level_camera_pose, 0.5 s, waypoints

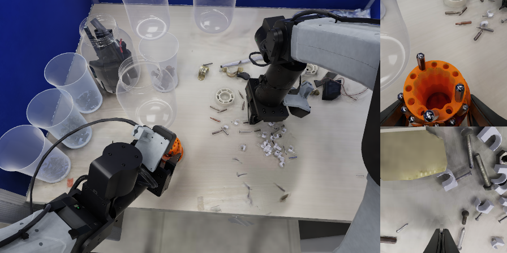R 140 542 284, -16 98 -10, 10 -9 -99, 3. L -64 521 196, 44 57 69, 84 0 -54, 53. Camera 564, -2 90 44, 100 2 0
R535635321484598490510491401003 L484630299544557569584500446053

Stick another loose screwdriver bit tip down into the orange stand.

R534621325483598496510498401000 L484630299544557570584500446042
